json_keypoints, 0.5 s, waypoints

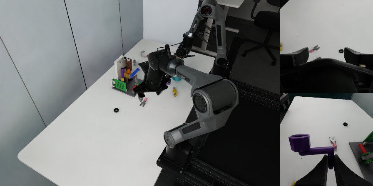R 245 -78 104, 19 83 -52, 98 -13 14, 11. L 185 189 237, 22 -13 -97, 53 85 0, 77. Camera -106 758 851, 37 -63 -69, -86 -51 0
{"right": {"points": [222.5, -178.2, 166.5, 229.4, -76.3, 101.6, 260.2, -80.5, 105.9]}, "left": {"points": [159.2, 204.7, 353.2, 210.8, 229.8, 237.2, 159.4, 147.8, 237.0]}}

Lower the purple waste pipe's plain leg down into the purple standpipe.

{"right": {"points": [228.3, -179.8, 171.4, 239.7, -77.2, 109.4, 259.4, -79.5, 112.4]}, "left": {"points": [160.3, 164.3, 321.1, 228.6, 164.0, 213.1, 179.0, 91.9, 217.5]}}
